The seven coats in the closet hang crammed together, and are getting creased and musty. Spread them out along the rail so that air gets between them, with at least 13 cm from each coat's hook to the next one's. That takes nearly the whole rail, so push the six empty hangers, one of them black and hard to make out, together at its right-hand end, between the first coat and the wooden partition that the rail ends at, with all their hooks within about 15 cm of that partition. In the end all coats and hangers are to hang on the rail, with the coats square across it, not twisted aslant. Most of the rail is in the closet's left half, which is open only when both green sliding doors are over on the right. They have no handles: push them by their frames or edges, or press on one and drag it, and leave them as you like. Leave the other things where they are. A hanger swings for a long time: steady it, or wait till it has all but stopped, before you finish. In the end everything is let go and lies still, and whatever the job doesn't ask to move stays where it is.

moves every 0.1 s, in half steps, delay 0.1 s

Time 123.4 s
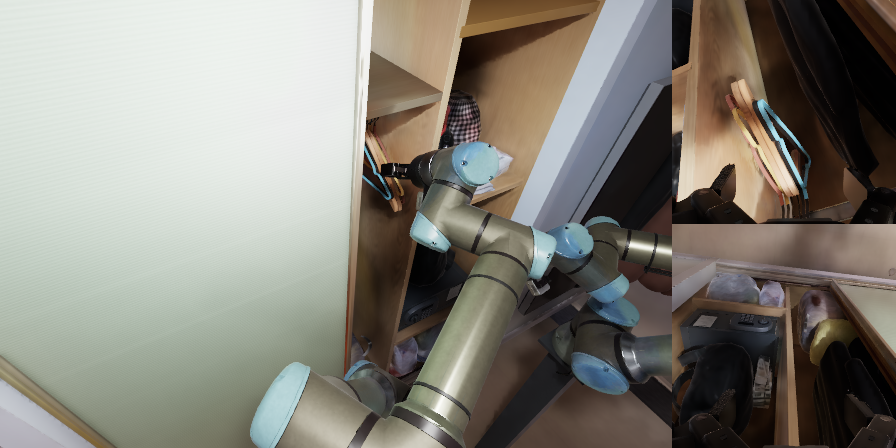C542 R608703420474588539417500444087 L545632441478563575403479489087

L524546404478514493500
L515542414480512494500
L508534429483510496500
L506528447487506499500
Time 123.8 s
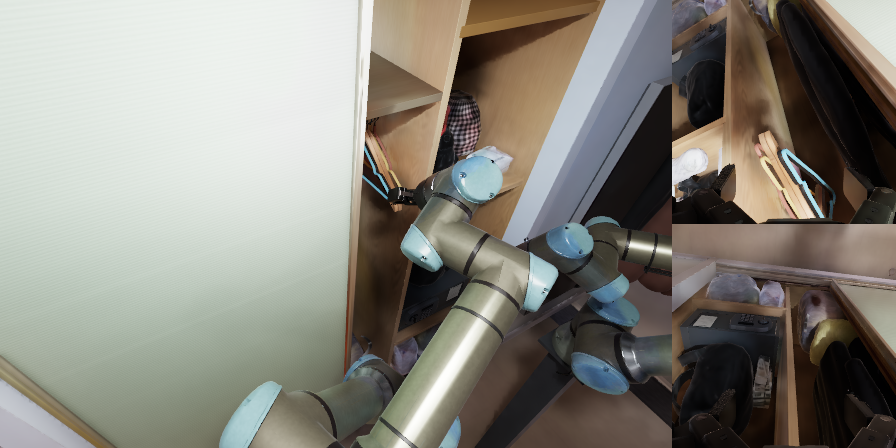C542 R608703420474588539417500444087 L549640424487573567402483500087

L502518468491504499500
L501508487
L499504497
hold
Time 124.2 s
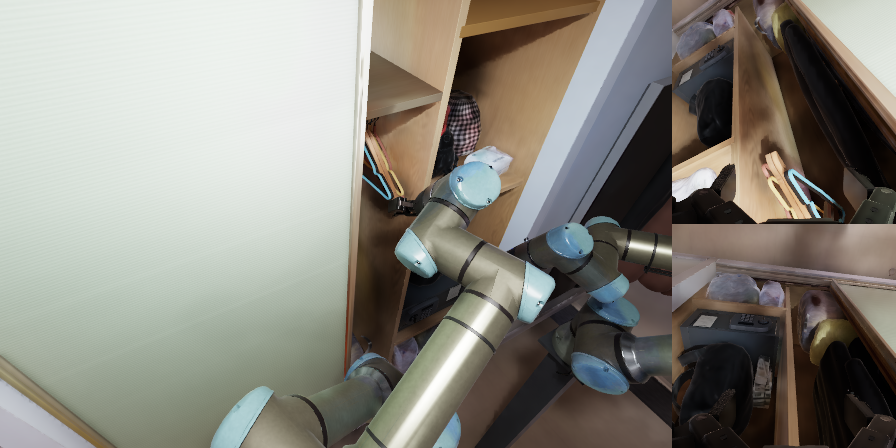C542 R608703420474588539417500444087 L550642418489577563401483503087

hold
hold
hold
hold
